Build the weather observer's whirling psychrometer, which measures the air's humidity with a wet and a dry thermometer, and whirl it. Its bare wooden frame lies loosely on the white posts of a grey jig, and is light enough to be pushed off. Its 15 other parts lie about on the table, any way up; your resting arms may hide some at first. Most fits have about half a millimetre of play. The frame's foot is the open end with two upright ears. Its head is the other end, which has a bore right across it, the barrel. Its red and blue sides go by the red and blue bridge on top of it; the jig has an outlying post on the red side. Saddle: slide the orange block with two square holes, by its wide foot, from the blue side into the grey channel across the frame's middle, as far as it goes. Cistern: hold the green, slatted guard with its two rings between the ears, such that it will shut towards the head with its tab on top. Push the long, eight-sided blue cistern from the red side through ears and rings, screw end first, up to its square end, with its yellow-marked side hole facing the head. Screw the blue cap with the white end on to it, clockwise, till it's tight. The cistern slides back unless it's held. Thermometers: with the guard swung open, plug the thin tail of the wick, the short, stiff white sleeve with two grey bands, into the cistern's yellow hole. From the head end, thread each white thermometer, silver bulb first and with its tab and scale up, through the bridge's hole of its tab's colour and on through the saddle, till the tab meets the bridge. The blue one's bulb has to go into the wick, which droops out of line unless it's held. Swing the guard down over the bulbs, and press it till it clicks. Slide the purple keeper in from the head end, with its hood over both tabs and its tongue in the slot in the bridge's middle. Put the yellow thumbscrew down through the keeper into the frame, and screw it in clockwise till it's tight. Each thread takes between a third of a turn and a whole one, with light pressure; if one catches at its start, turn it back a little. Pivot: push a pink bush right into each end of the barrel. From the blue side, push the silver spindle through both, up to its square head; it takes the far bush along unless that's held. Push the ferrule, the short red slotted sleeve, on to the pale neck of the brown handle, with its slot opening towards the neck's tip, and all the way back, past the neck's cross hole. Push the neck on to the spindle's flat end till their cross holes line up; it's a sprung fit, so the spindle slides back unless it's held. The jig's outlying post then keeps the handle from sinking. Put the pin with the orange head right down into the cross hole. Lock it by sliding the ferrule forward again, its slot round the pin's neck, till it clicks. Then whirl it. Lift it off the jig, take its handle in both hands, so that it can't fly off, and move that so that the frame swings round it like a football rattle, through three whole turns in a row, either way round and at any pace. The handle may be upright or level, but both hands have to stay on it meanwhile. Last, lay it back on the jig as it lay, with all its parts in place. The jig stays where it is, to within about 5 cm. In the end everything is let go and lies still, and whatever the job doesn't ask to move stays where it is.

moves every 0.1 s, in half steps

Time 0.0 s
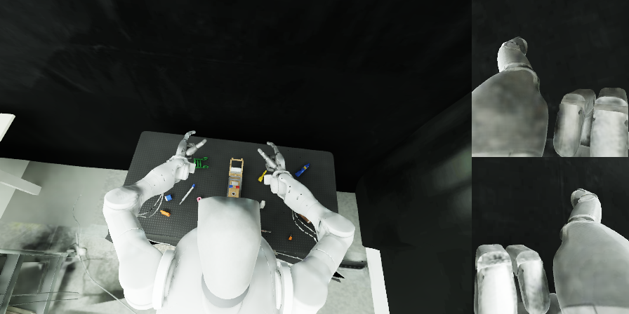C565 R539763381421496561453440435096e597718273 L459764394581517556444548568099e403705291

R513494495499494493460 L486492492498504506460
R524486490498490484460 L473486486495510511460
R543474486496484472464 L450474479492514518461
R552468479493478465483 L439466470490518524479
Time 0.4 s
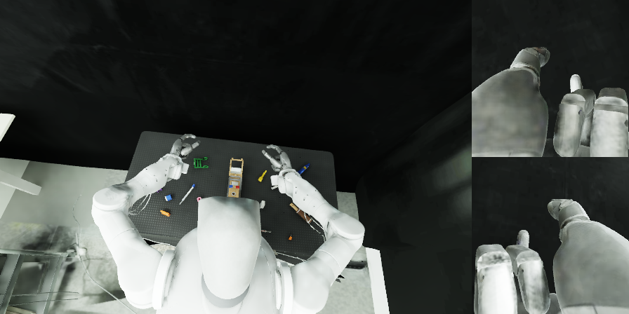C565 R545760377415511552451445432039e603710271 L452760390584528547446545571038e397698288

R568458477494476458493 L421458467488522528491
R573456472493472456500 L416456462487526531500
R577454472493472454500 L412452461486526533500
R574454473493472454500 L413452459487526531500
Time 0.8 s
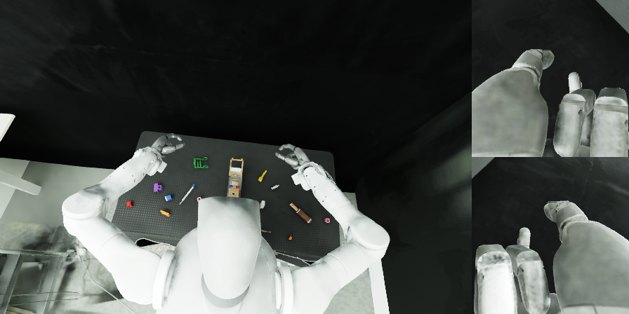C565 R560752371415542532450458424034e612696264 L435751382582551526450541577033e386684280

R573454472492472453500 L413452459487526531500
R573454472492472453500 L415452460486526533500
R573456472493470454500 L415452460486526533500
R573456472493470454500 L415452460487526531500
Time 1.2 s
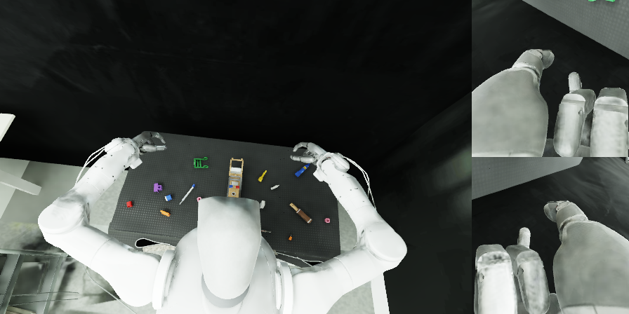C565 R573744365428568513455469416034e615688259 L420743374572569506457538582033e381676272

R571456471492472453500 L418454459487526531500
R571456471492472453500 L418454459487526531500
R570454473493470456500 L418452459487526531500
R568454472493470456500 L419452459487528531500
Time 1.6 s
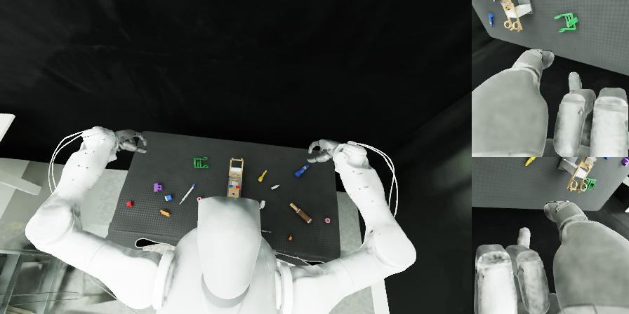C565 R591734358460591493467478408034e616680257 L400732363549586482466537586033e379672267

R566456472493470454500 L419454459487528531500
R568456472492470453500 L419454459487526531500
R568456472492472453500 L436462466489520526500
R566456472493472454500 L453470473492516518500
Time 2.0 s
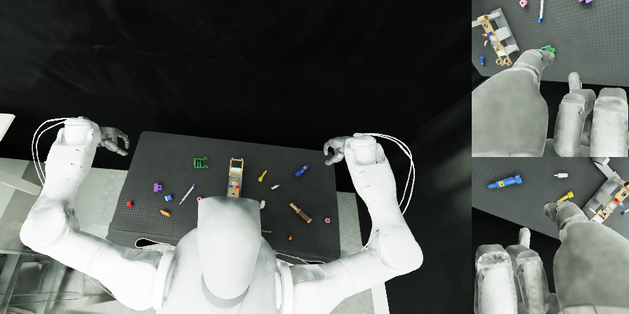C565 R606725352497598482481482404034e615674256 L385723356525591468473539588033e379669266

R556464476494476463500 L475484487496510509500
R543470481495480472500 L494496498
R521484491497490486500
R503494499e496484500
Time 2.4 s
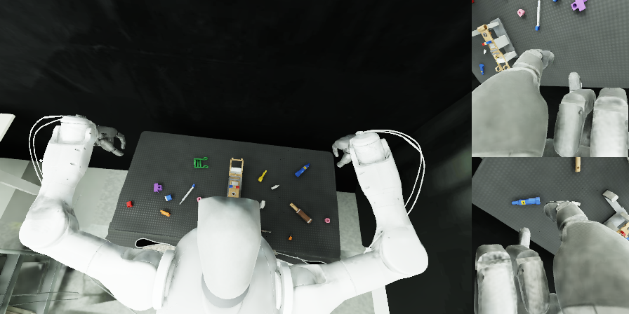C565 R614721348516597480488481402034e615670255 L383722355522591466475539589033e379668266

Re496488500
R499496502
hold
hold
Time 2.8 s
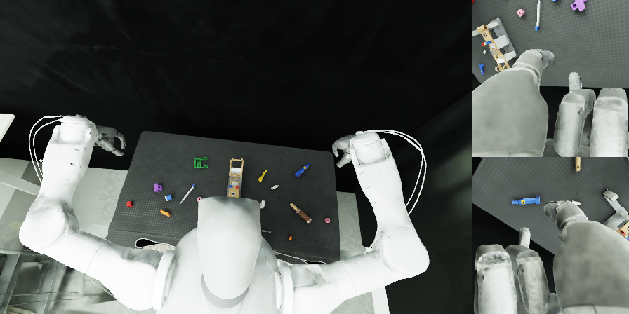C565 R614720348516597480488482402034e615669255 L383722355522591466475539589033e379668266

hold
hold
hold
R504504506506512500500 L517498501503508503500
R511510511510524502500 L532498501506516507500
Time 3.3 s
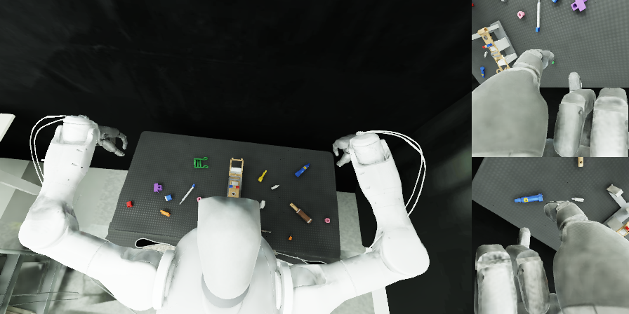C565 R614721350514597482482485403034e615670254 L385722355519592466478538590033e379668265

R520522515517538505500 L553496503512530512500
R523526523524550506500 L570496504515540515500
R525526519522550505500 L585494504517546516500
R521522517520542504500 L592492504519548517500
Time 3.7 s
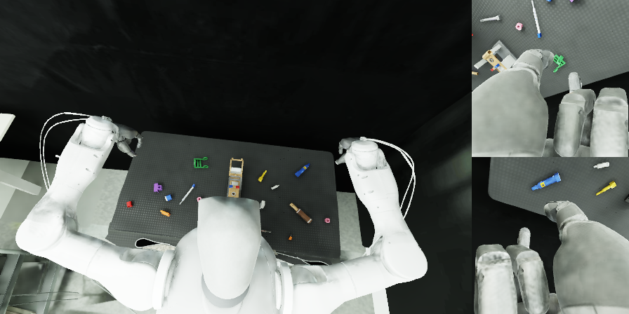C565 R618726354507600495451499413034e617675252 L401721355499597475503525597033e379668264

R512514507512522503500 L594492505521550517500
R504506500 L594494503521552517500
Re497490501 L594494503520552519500
Re497488501 L594494503520550519500e515474521
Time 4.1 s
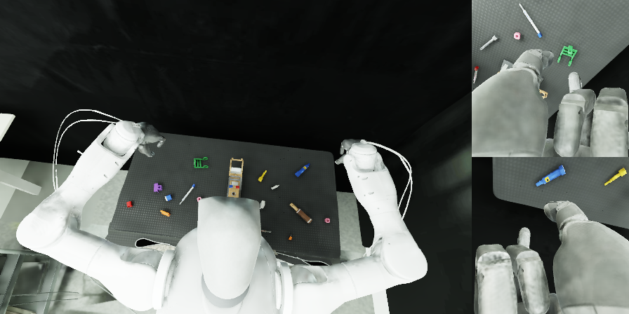C565 R620727354506600497446501416034e618676251 L418720356481598492533514593033e380666266

R499496502 L594494503518550519500e520470526
L593490507520550519500
L596494504520552519500
L594494503520552519500
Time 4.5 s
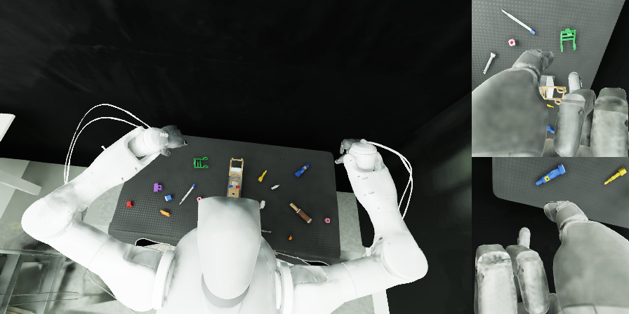C565 R619727355506600498446501416034e618676251 L439719357468593516565509576033e384661272

L594494503518552519500
L596494504518552519500
L580496501517542516500
L563498500512534512500e538458523
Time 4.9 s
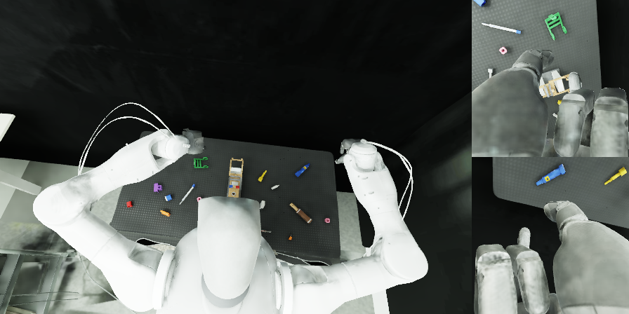C565 R619727355506600498446501416034e617675251 L459718357467584542588511547033e391655280

L534498501507518505500e526464511
L510494502
hold
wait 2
R513506490493498495500
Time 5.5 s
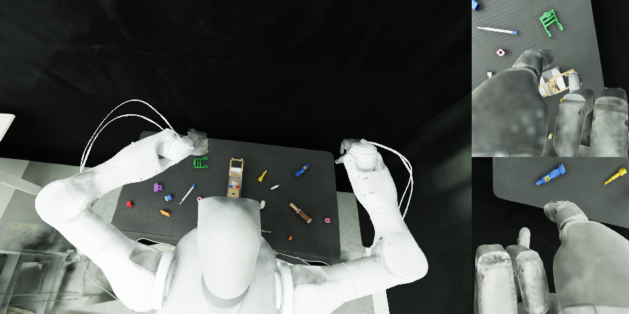C565 R620727354506600497446501416034e617675251 L461718358468583546590511543033e394651281

R528512479487498490500
R547520466477496484500
R562528457470494479500
R572532448465492474500
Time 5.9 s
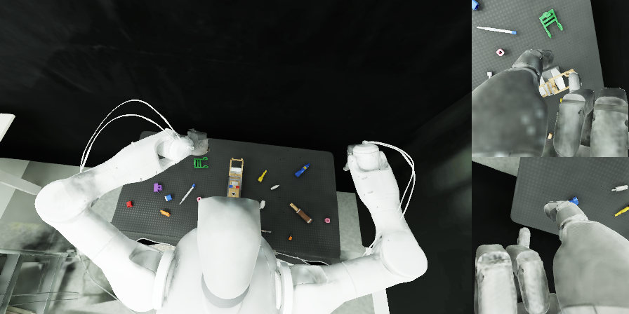C565 R631732346520596479449492414034e617674252 L461718358468583546590511543033e394651281

R579534442462492471500
R566528452467494475500
R552522463475494481500e489476515
R527510481487496490500e492480509
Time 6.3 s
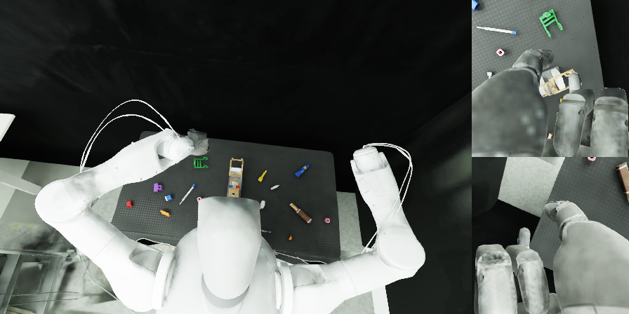C565 R644738337536585461451482415034e615671255 L461718358468583546590511543033e394652281

R505498498
hold
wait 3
L496518494494498498488
L492536488490498493488
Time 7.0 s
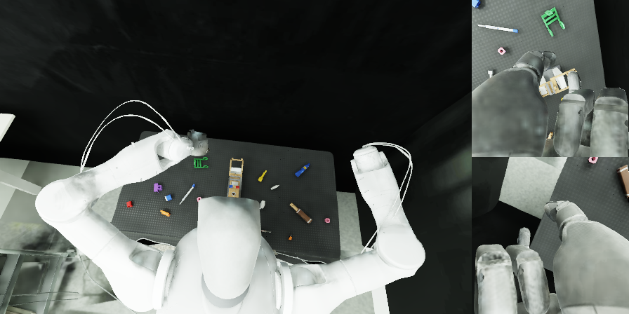C565 R644738337537584461451481415034e615670255 L461719357469584544590511543027e394652281

L483562480481496488495
L477580473476494485500e492516499
L472592464473492482500e488520497
L470596459472490479500
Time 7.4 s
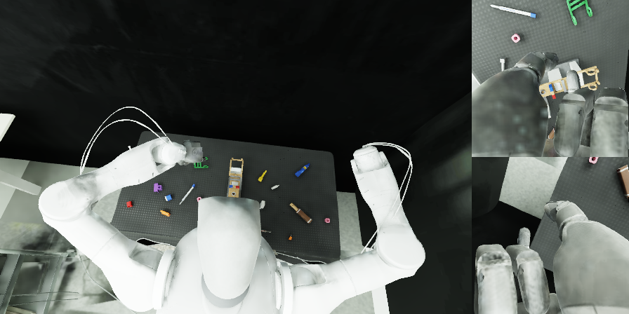C565 R644738337537584460451481415034e615670255 L457735351477593529589508545021e392656281

L462600451471484477500
L461596449472482475500
L456590449473478476500
L454588446473476476500
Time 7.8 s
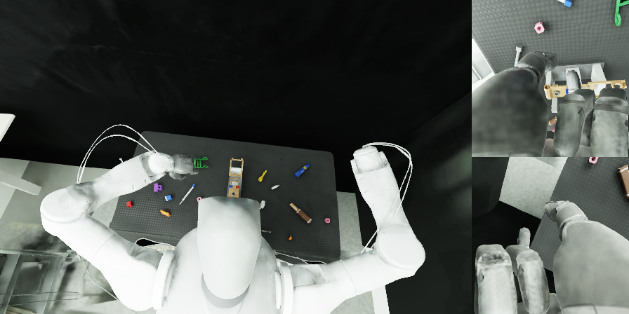C565 R644738337537584460451481415034e615670255 L448758339495600504582502557021e385667277

L447584445477472477500
L442580443478468480500
L437574443482466481500
L431570443485464483500
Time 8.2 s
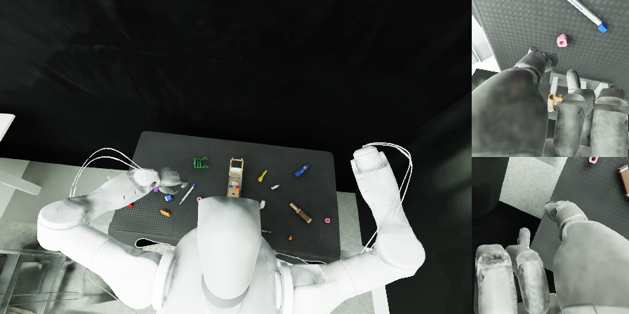C565 R644738337537584460451481415034e615670255 L436774328511599490567500575021e380674269

L424564444488462486500
L420560442489460489500e481516457
L414554442492460492500
L410548445495462496500
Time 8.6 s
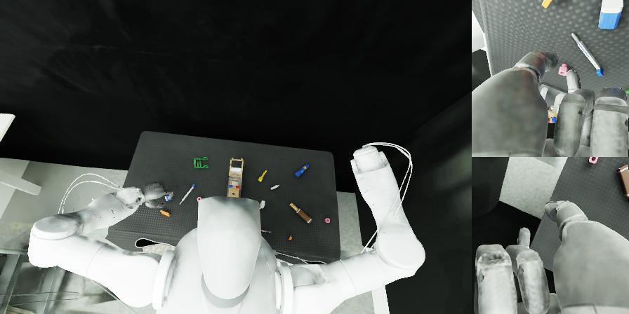C565 R644738337537584460451481415034e615670255 L418786316522597489542501591021e376677260

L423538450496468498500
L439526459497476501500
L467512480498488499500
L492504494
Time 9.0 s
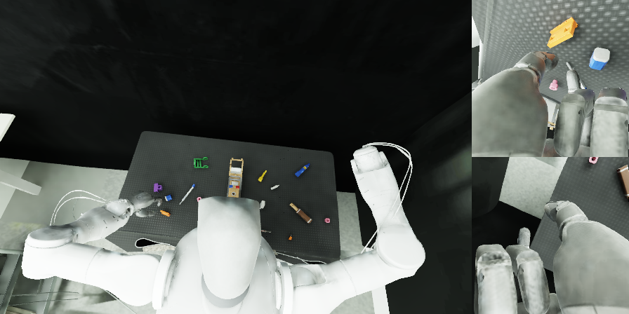C565 R644738337537584460451481415034e615670255 L408791309524597490529502596021e374679254

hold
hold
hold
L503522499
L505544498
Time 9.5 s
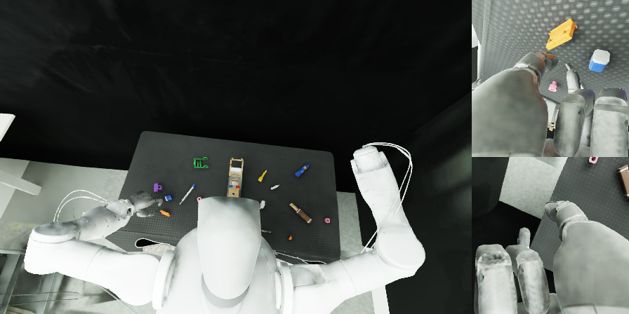C565 R644738337537584460451481415034e615670255 L408794309525596491529502596021e375679258

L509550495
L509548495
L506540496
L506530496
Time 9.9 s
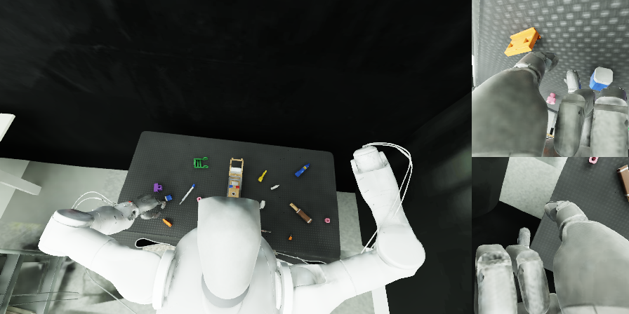C565 R644738337537584460451481415034e615670255 L410803309524596490529502596021e379684268

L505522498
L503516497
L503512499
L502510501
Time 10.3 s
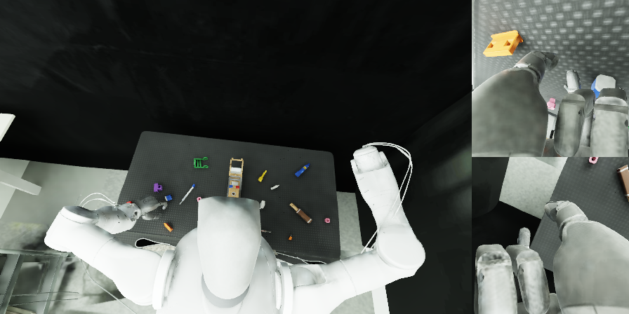C565 R644738337537584460451481415034e615670255 L410806308524596490529502596021e380686270

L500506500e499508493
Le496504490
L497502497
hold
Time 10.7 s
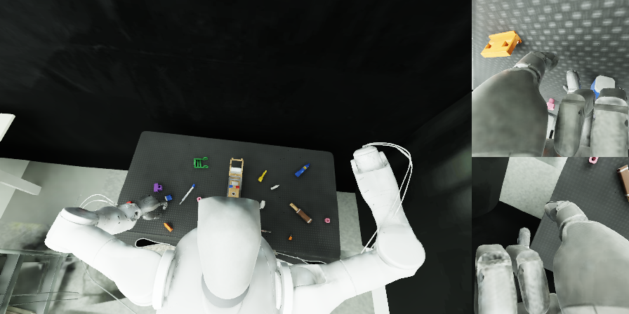C565 R644738337537584460451481415034e615670255 L411806308525596490529502596021e380687270

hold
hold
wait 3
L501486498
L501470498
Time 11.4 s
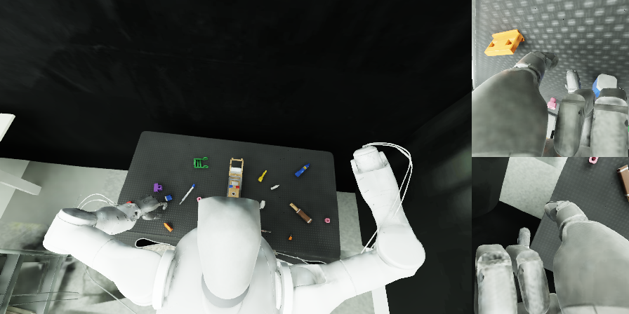C565 R644738337537584460451481415034e615670255 L411804308524596490529503596021e379686268

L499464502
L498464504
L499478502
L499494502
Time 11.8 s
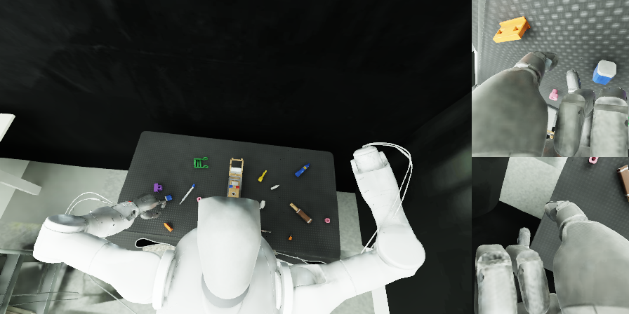C565 R644738337537584460451481415034e615670255 L411799308524596490529502596021e377682263

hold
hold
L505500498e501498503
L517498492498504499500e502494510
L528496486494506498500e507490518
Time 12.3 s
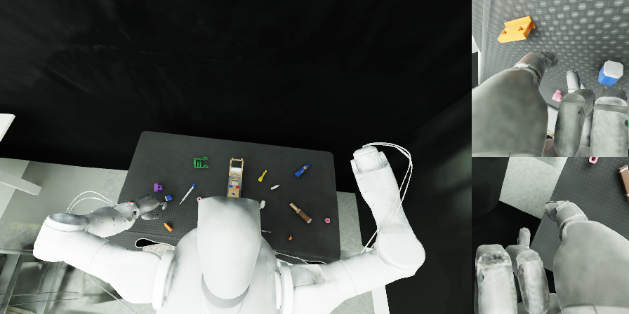C565 R644738337537584460451481415034e615670255 L413799306524596488531504595021e378681265

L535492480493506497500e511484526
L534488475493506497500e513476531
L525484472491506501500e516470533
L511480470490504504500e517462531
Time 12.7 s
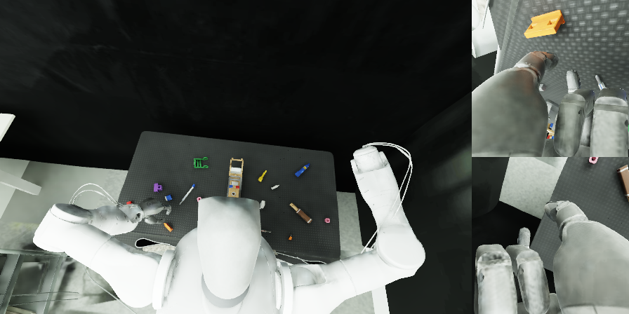C565 R644738337537584460451481415034e615670255 L418797299524595480535511593021e380676270

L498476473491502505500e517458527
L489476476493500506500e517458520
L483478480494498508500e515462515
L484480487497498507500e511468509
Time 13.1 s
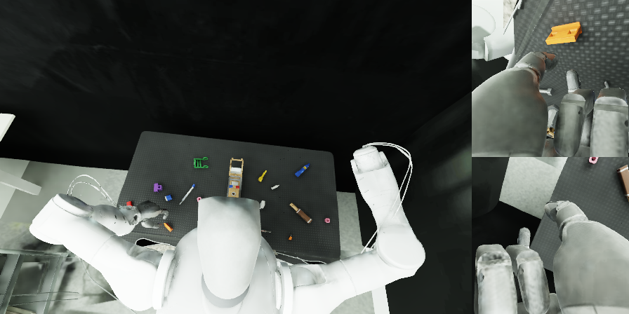C565 R644738337537584460451481415034e615670255 L416793294520595474534518592021e383668274

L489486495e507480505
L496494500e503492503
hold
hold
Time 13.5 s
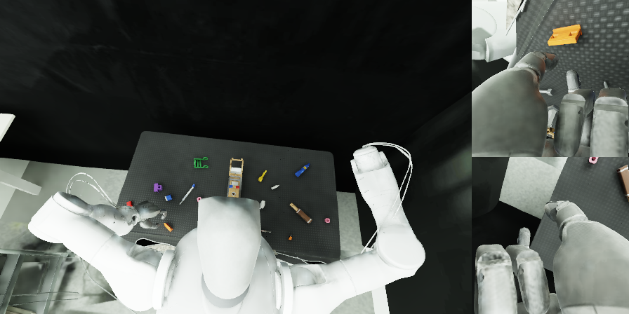C565 R644738337537584460451481415034e615670255 L415791293519595474534518592021e385666275

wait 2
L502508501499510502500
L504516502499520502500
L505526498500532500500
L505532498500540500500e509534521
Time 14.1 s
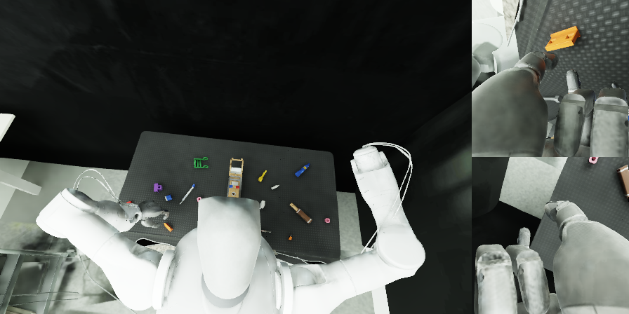C565 R644738337537584460451481415034e615670255 L416795294514595472550518585021e386670279

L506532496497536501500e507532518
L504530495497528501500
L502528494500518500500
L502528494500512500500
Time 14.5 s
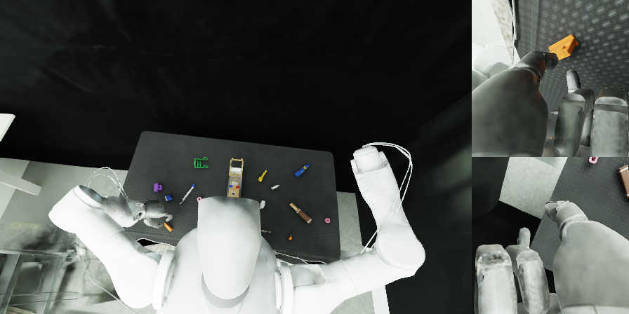C565 R644738337537584460451481415034e615670255 L417801293508595469564519574021e388676283

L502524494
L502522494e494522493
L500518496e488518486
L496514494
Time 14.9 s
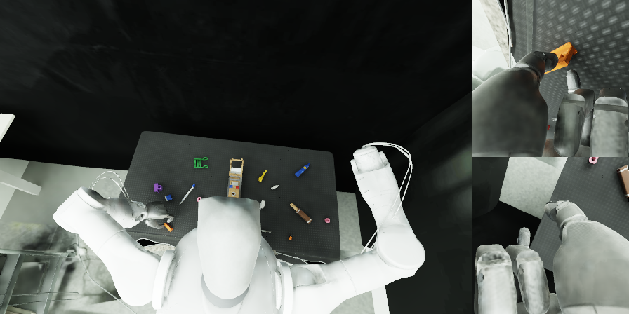C565 R644738337537584460451481415034e615670255 L417805292507595469566519573021e388680283

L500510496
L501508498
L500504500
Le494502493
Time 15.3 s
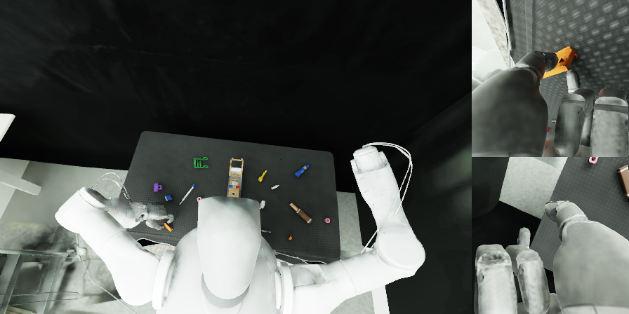C565 R644738337537584460451481415034e615670255 L417806292507595469566519573021e388681283

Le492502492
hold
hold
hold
